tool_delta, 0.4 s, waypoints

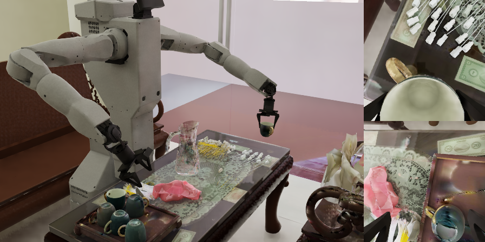R -142 701 1312, 57 82 6, -35 31 -89, 90. L 472 777 2039, -12 89 -44, -98 -3 21, 74. Camera 912, 0 34 94, 100 0 0

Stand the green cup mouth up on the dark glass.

R476568485482494497501 L462492536501499501460
